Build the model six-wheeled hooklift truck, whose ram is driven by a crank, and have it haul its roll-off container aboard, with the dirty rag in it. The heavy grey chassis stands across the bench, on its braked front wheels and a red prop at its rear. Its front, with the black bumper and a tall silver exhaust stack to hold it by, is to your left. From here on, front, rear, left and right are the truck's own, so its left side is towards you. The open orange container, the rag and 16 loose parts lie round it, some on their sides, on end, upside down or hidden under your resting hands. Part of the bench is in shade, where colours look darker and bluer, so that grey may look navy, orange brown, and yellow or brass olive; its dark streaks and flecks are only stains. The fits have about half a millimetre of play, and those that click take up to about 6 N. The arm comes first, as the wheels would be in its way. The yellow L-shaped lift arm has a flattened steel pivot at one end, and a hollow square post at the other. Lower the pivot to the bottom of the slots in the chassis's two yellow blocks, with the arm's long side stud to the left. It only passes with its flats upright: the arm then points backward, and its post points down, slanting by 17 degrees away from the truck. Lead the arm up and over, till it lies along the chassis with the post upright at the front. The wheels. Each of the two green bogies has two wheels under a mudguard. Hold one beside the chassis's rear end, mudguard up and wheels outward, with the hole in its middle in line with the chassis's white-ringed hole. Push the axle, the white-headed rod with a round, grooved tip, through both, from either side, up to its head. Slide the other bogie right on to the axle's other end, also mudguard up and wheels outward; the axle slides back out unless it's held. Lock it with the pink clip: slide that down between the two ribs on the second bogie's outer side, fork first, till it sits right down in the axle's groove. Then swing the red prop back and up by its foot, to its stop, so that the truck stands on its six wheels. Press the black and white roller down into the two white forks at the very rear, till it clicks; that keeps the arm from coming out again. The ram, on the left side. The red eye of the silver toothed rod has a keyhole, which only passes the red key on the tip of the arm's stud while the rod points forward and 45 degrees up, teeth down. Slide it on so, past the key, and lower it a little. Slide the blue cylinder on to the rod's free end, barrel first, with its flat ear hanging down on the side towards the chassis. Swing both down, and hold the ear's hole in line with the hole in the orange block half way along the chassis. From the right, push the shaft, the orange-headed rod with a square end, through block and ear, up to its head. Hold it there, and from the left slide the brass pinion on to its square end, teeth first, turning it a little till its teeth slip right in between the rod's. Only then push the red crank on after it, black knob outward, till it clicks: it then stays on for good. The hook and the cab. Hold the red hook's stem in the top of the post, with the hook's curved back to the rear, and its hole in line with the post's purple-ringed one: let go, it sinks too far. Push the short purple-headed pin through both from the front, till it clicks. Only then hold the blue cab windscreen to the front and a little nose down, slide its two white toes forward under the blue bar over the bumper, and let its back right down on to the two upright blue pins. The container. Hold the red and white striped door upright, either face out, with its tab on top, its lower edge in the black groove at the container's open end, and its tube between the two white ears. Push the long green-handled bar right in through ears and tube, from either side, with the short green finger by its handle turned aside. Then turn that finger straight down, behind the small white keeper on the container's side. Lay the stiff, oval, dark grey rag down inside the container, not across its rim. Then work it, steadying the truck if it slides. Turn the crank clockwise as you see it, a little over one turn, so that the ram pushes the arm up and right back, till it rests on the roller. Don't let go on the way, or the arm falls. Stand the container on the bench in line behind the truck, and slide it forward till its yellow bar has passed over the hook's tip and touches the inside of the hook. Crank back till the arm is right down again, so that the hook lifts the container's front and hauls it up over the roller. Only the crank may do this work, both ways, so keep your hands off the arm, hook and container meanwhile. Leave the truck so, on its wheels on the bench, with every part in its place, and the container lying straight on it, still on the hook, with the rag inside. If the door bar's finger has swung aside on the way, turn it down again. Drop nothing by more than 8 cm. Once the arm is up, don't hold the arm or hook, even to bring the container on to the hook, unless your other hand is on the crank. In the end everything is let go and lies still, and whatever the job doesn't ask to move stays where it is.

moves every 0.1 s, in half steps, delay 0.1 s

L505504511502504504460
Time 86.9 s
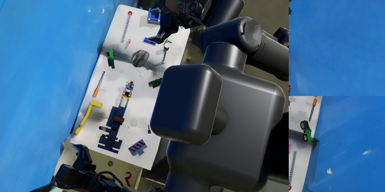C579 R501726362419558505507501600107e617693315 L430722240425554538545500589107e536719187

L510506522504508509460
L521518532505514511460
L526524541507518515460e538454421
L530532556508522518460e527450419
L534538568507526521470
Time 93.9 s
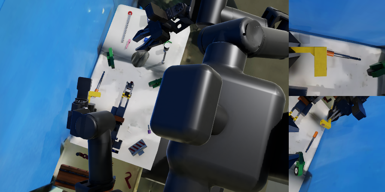C579 R489727335429556457462521590032e606695343 L442755296491589545599513495010e481713202

R445508395490446487500 L502430523562476506490
R449506403494448487500 L502432514562478511490
R451508413498452486500 L503434507561480518490
R460510428499462487500 L508442498555484528490
R467510443500468491500 L515448493549486535490
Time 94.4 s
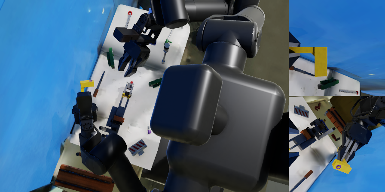C579 R478731313460561431433532567031e581701364 L441736300466547581593530521011e510721191

R479512459499478494500 L524458489539492542490
R484512474500484496500 L530468488531496548490
R492508488501492497500 L538486487516502554490
R496502500 L548494489505506559490
L552502494490510560490
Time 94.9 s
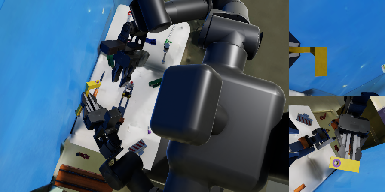C579 R476732308469562428428534560031e569702369 L448728297452510587571563531011e524719180

L553508495480510558490
L547508496468504550490
L544512495456500542490
L537502498455494532490
L528502498457490522490
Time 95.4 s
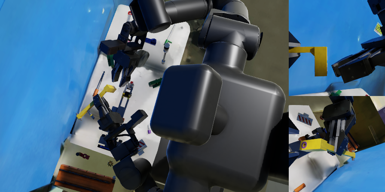C579 R476732308469562428428534560031e569702369 L458731295448519584535594500011e525715173

L521498502466490513490
L514498502473490508490
L508496503483492506490
L506494504490496502490
L503496501494498501490
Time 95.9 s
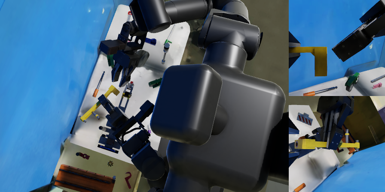C579 R476733308469562428428534560031e569702369 L461732295441534573528594479011e529717177

L501492502
L499494503
L499496503
L499496503
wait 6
R495512485
R489526472502502499500
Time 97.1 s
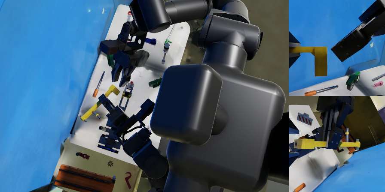C579 R475734308469562429428534561031e568702368 L462731295440534573528594479011e529717178

R489526467
R491520471
R493514479
R495508485
R496504491
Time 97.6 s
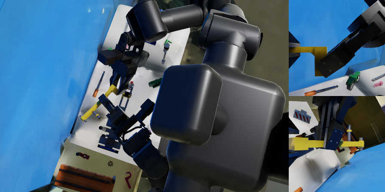C579 R473739301469563429429534561031e566706365 L462731295440534573528594479011e529717178

R497504493
R497502497500500500469
R499500498500500500469
R499498498498500501482
R501498497497500499482
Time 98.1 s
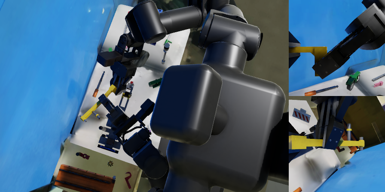C579 R472739301468563429429534562019e565706365 L461731295440534573528594479011e529717178

R501498497499500498482
hold
hold
hold
hold
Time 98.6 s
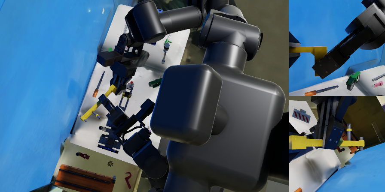C579 R473739301469563429429534562019e565706365 L461731295440534573528594479011e529717178

L500500500500500500514
L500500500500500500514
L500500500500500500511
hold
hold
hold
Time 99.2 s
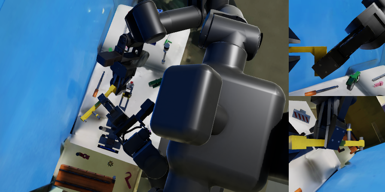C579 R473739301469563429429534562019e565706365 L461731295440534573528594479022e530716177

hold
L504498494
L507494490
L519490474
L530486460
R508510516503502507490 L533478461502496495500
R516520535508502512490 L529470467504494489500
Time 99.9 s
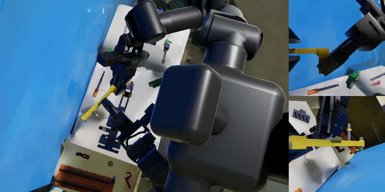C579 R472739302467562429428532562019e568704366 L466727289439534572529594481022e532711170

R531536558517498512490 L526458451508494483500
R539538570523494516490 L520452429510492480500
R548546581526484512490 L490468408511490477500
R555552585528478507490 L465486395511488475500
R552560593528476504490 L445510404508488479500e460408417
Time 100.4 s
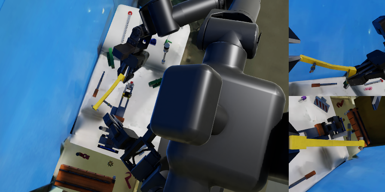C579 R482749322465571440417507556019e580690375 L465719268441538571551586496022e531698154

R553562590527472501490 L440528422507490481500e471424443
R546562585524474495490 L443538443505490487500
R541560574522476494490 L453542460502494490500
R530554555517480494490 L467536476503496492500
R521548541513484494490 L475528485500496496500
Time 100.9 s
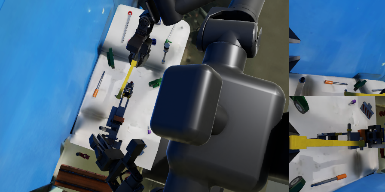C579 R492763338478582447408500538019e581681380 L455727258442541570561579504022e526687145

R509536524509488496490 L489514494
R504528514507492497490 L497504497
R501514506
R500506504 Le509504505
R500502504 Le509504505
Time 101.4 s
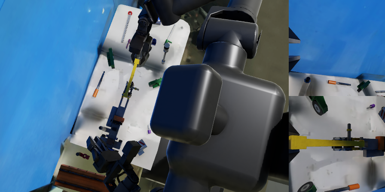C579 R493768341483585450405500532019e579683380 L454728257442542570561579504022e526687146

L499504498
hold
hold
hold
hold
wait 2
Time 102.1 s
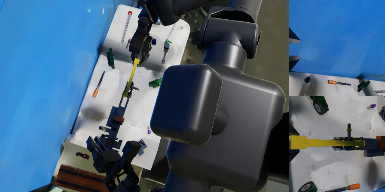C579 R493768342483585450405500532019e579683380 L454729257441542569562579504022e527688146

hold
R500504500498500501490
R499508498496500500490
R499508498
R497508499
R499508498
R500508500
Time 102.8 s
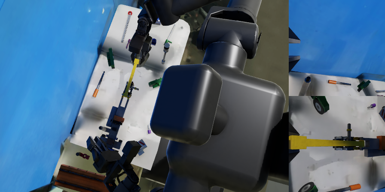C579 R493770342483584449405501532019e578685379 L454729257441542569562579504022e527688146

R500510500
R499510498
R499510498
R500508500
R500510500
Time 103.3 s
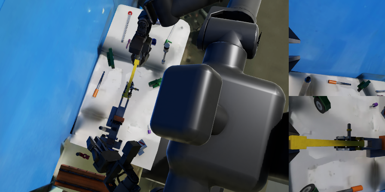C579 R493773342484584448405501532019e578686378 L454729257441542569562579504022e527688146

R499510498
R499510498
R499508498
R500506500
hold
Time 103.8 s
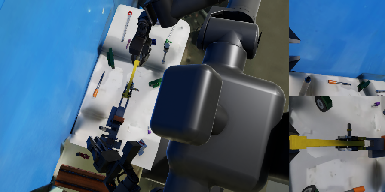C579 R493774342483584448405501532019e578687378 L454729257441542569562579504022e527688146

hold
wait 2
R500486500510500498490
R500470500519500493490
R498460496522498494490
R497460497522498494490
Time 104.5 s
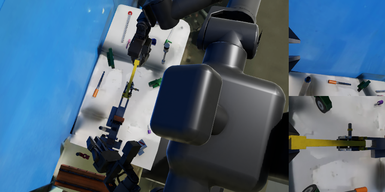C579 R493771342487590458405501532019e578685379 L454729257441542569562579504022e527688146

R497456493510498498490
R496454491496498502490
R494452487493500503490
R493450485493500503490
R490444478491498504490
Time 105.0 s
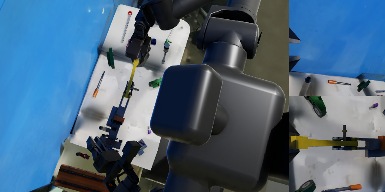C579 R492760339487590459405501532019e577681381 L454729257441542569562579504022e527688146

R488442475489498505490
R488442468489500505490
R487442462489500505490
R485440452487498506490
R482442447485498507490
